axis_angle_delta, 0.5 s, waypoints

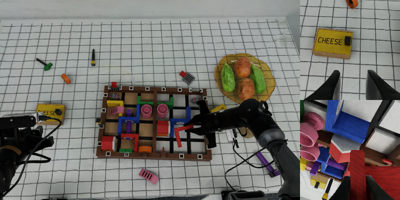R 232 -151 143, 11 61 -78, -94 -18 -28, 12. L 206 301 235, 67 2 -74, 4 -100 0, 23. Camera 0 -2 866, 42 -3 -91, -4 -100 2

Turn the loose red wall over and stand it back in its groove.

right position: -0.5 0.0 -4.1; rotation: 0.37 0.72 -0.59 23.4; gripper: 0.0
left gripper: 2.3
